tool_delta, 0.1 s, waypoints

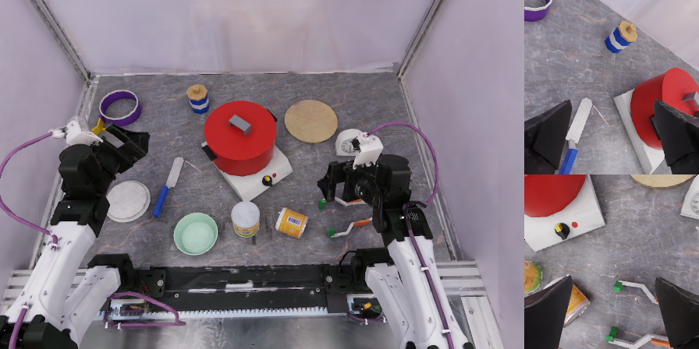R 201 734 378, -39 51 77, 92 22 32, 87. L -321 687 452, 3 25 97, 80 -58 12, 87. Camera 903, 1 88 47, 100 -1 0

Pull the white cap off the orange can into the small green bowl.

R459465500528495469500 L500500500
